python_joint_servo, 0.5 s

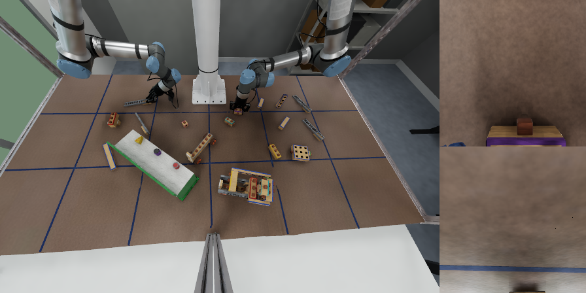R joints -6 -81 117 -136 85 2, 103 -451 29, 10 -80 -59, 99 12 1, 32. L joints -12 -103 -112 -100 -98 -250, 222 210 14, 0 -1 -100, 20 98 -1, 64. Camera 857 1 809, -41 7 -91, 6 100 5
right.servo_j([-0.108, -1.415, 2.034, -2.365, 1.491, 0.035])
right.gripper.move(0.032)
left.servo_j([-0.211, -1.805, -1.955, -1.752, -1.707, -4.370])
left.gripper.move(0.064)

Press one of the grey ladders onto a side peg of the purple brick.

right.servo_j([-0.109, -1.419, 2.057, -2.384, 1.492, 0.037])
right.gripper.move(0.000)
left.servo_j([-0.223, -1.777, -2.022, -1.754, -1.720, -4.390])
left.gripper.move(0.024)
